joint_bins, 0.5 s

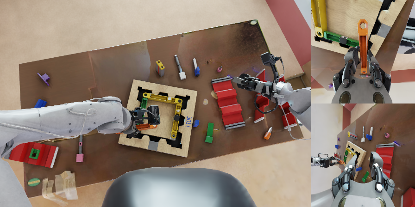R joints 22 -37 -57 -71 55 -35 21, 545 -291 170, 50 69 -52, 25 -69 -68, 37. L joints -12 -53 33 -106 12 -9 -42, 352 98 99, 4 -26 -97, -99 -16 0, 22. Camera 190 16 1005, 28 1 -96, 4 -100 0

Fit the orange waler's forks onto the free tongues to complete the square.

128 128 128 128 128 128 128 80 140 109 119 133 138 124 124 0
